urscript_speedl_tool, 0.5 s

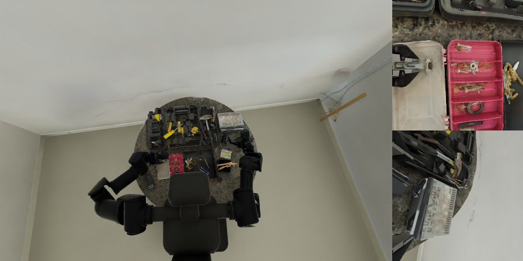R 265 1243 402, -27 59 76, 94 0 34, 107. L -283 1366 231, 28 96 2, 7 0 -100, 12. Camera 1400, -1 95 33, 100 1 0

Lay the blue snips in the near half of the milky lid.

speedl(in_tool([0.000, 0.000, 0.000, 0.00, 0.00, 0.00]), a=5) # right
rq_move(0) # right
speedl(in_tool([-0.003, -0.001, 0.005, 0.00, 0.00, 0.02]), a=5) # left
rq_move(198) # left
